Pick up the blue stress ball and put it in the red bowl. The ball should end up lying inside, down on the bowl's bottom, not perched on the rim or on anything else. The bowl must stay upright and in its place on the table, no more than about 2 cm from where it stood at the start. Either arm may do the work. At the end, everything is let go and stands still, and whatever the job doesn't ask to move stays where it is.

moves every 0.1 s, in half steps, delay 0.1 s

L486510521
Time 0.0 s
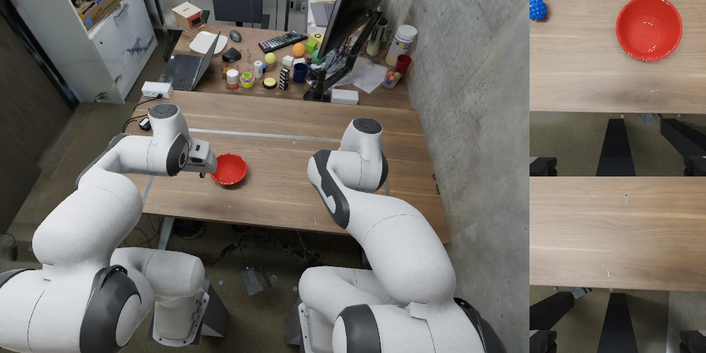C557 R563703368500600498600500493078e554616254 L441704379501600499600499491079e429616266

L469522542
L440544581
L414566613
L398584636494502502500
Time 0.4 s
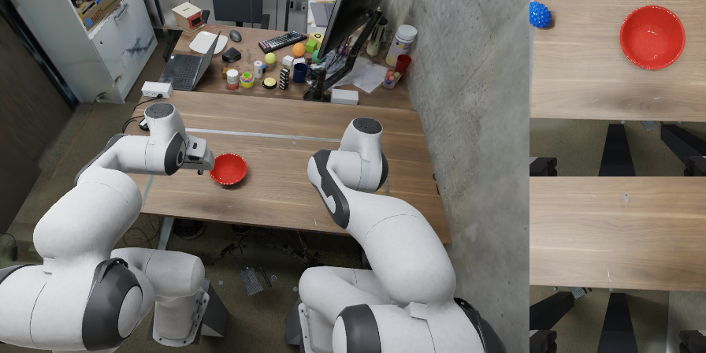C557 R563703368500600498600500493078e554616254 L438705384502600503600499492079e429614271

L391596650490502503500
L391604654488504505500
L393604656490504505500
L397606654492504505500
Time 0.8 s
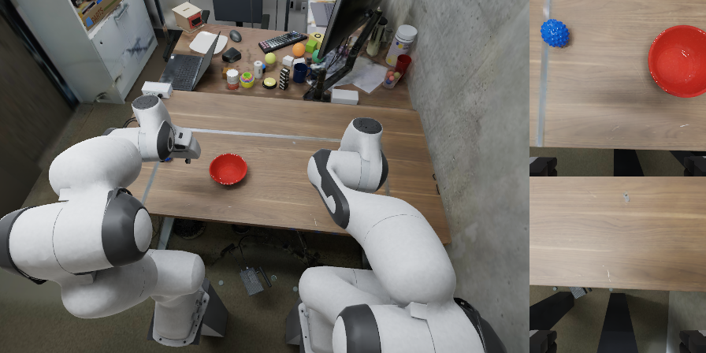C557 R563703368500600498600500493078e554616254 L423715403502600503600498493079e429610295

L399604652492504503500
L403606648494502500500
L404608645
L406616643
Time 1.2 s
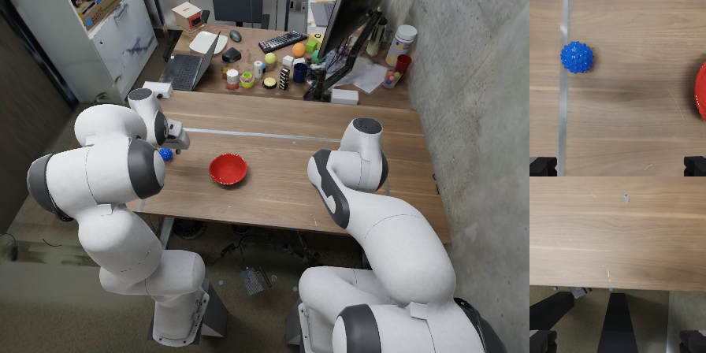C557 R563703368500600498600500493078e554616254 L408728422500600501600500492079e428614324

L408622639
L421616620
L435610603
L459588575
